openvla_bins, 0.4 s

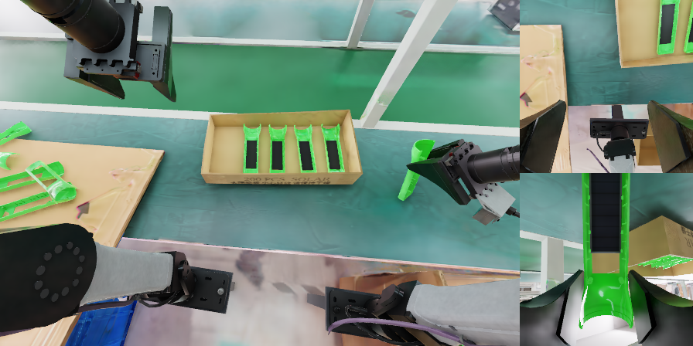R 368 -23 483, -27 17 95, -81 50 -32, 46. L -189 -136 346, 7 3 100, 99 9 -7, 87. Camera 549, -2 -47 -88

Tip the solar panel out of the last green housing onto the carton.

126 131 130 128 126 131 2 128 128 128 128 128 128 255
